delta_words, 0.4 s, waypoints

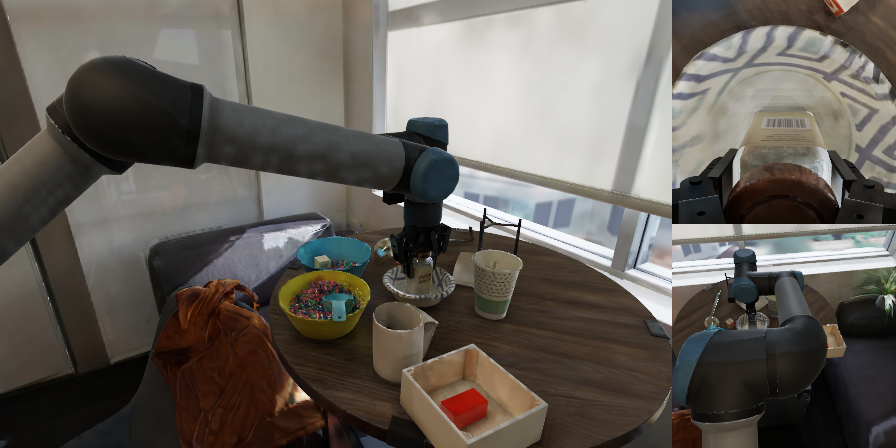R 163 393 729, -1 100 0, 90 0 43, 42. Camera 461, -1 37 93, 100 3 0

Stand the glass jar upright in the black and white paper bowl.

R tipaway 0 open 20
